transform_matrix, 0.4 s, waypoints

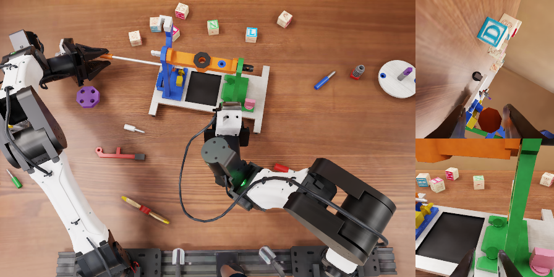R 355 -4 106, 97 0 -26, 0 -100 0, 19. L 529 314 59, 46 -82 -34, 50 -8 86, 32. Camera 37 35 886, 30 0 -95, -1 -100 -1
right matrix: 0.257 0.001 0.966 0.355 0.001 -1.000 0.001 -0.004 0.966 0.001 -0.257 0.106; gripper: 0.019
left matrix: 0.734 0.499 0.461 0.529 0.568 -0.079 -0.819 0.314 -0.372 0.863 -0.342 0.059; gripper: 0.032

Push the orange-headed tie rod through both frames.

right matrix: 0.258 0.002 0.966 0.355 0.001 -1.000 0.001 -0.004 0.966 0.001 -0.258 0.106; gripper: 0.017
left matrix: 0.735 0.496 0.463 0.529 0.571 -0.084 -0.817 0.314 -0.367 0.864 -0.345 0.061; gripper: 0.029
